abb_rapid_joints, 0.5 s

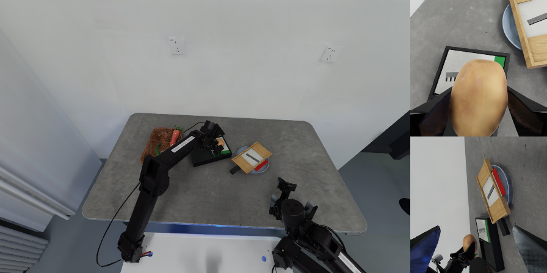R joints 40 21 31 -40 42 111, 213 -271 213, 92 -7 -40, -39 5 -92, 87. L joints -33 130 118 -36 4 26, 499 -40 135, 49 -43 -76, -81 -55 -22, 60. Camera -97 34 851, 67 -1 -74, 2 -100 3
T_ROB_R: MoveAbsJ [40.2,20.5,31.5,-40.0,41.8,111.2], vmax, fine, tool0;
T_ROB_R: g_MoveTo 86.6;
T_ROB_L: MoveAbsJ [-33.0,130.2,118.3,-36.0,4.1,25.8], vmax, fine, tool0;
T_ROB_L: g_MoveTo 60.1;

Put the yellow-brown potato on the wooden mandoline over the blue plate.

T_ROB_R: g_MoveTo 87.8;
T_ROB_L: MoveAbsJ [-39.6,135.4,124.3,-35.9,0.2,20.9], vmax, fine, tool0;
T_ROB_L: g_MoveTo 19.5;
